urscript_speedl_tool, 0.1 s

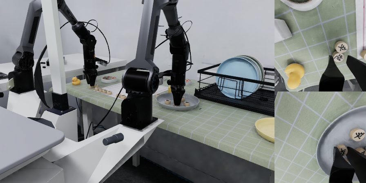R 163 347 952, 1 100 0, 11 0 99, 23. L -243 345 1234, 0 100 0, 51 0 -86, 33. Camera 372, 0 30 95, 100 0 0

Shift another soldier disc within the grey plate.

speedl(in_tool([0.001, 0.001, 0.003, 0.00, 0.00, 0.00]), a=5) # right
rq_move(157) # right
speedl(in_tool([0.000, 0.000, 0.000, 0.00, 0.00, 0.00]), a=5) # left
rq_move(172) # left
